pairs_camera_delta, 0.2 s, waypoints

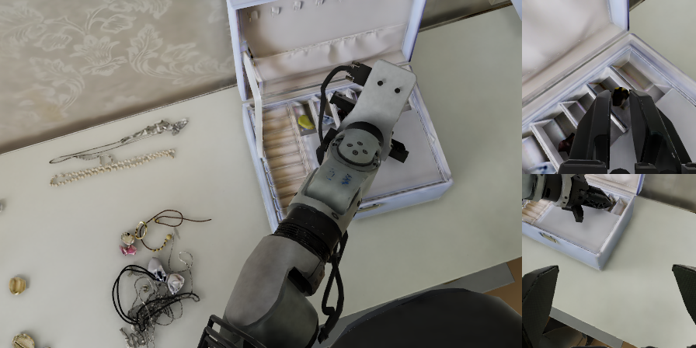R 313 12 592, -57 -38 72, 74 -62 26, 82. L 156 -92 772, 38 -51 77, 89 44 -14, 12. Camera 769, 0 -31 -95

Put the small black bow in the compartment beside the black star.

R: position x=+0 y=+0 z=+0 | L: position x=+3 y=-2 z=-3 rotation rx=+1.0 ry=+0.3 rz=+0.3 grip=-12
